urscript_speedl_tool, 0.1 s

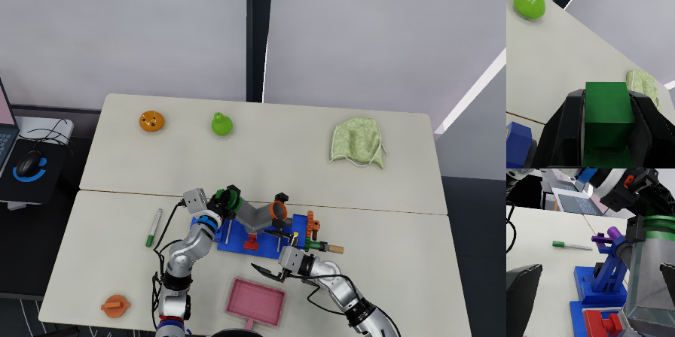R 21 899 252, -91 12 39, 35 -24 91, 81. L -76 889 398, 30 33 90, 77 -63 -3, 22. Camera 1109, 0 88 47, 100 0 0

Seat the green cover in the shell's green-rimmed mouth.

speedl(in_tool([0.000, 0.000, 0.000, 0.00, 0.00, 0.00]), a=5) # right
rq_move(0) # right
speedl(in_tool([-0.020, 0.002, 0.002, 0.00, 0.00, 0.00]), a=5) # left
rq_move(255) # left
